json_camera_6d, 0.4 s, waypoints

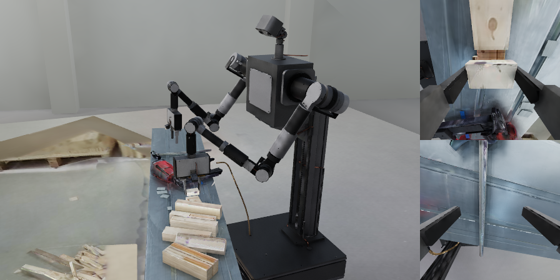R -201 -7 2290, -2 95 32, -35 -31 89, 82. L -77 223 1766, 1 94 34, -96 11 -28, 54. Camera 872, 0 -94 -34
{"right": {"position": [-0.201, -0.007, 2.290], "rotation": [-0.937, 0.093, -0.335, -0.347, -0.308, 0.886], "gripper": 0.082}, "left": {"position": [-0.077, 0.223, 1.766], "rotation": [0.296, 0.319, -0.900, -0.955, 0.107, -0.277], "gripper": 0.054}}

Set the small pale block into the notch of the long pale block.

{"right": {"position": [-0.202, -0.009, 2.288], "rotation": [-0.937, 0.092, -0.337, -0.348, -0.307, 0.886], "gripper": 0.081}, "left": {"position": [-0.076, 0.235, 1.767], "rotation": [0.292, 0.330, -0.898, -0.957, 0.099, -0.274], "gripper": 0.043}}
